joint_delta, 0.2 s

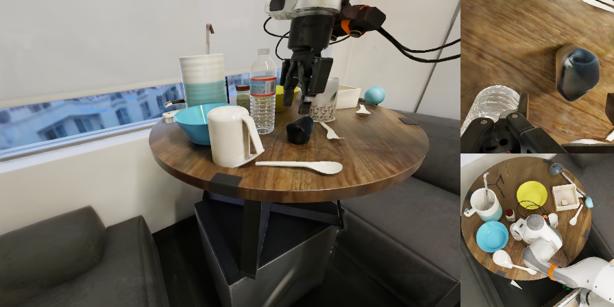R joints 8 -14 7 -134 9 123 -55, 459 143 75, 3 11 -99, -91 41 2, 73. Camera 205 489 191, 74 -48 -48, -57 -82 -7

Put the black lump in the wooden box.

R498493527474454502561499
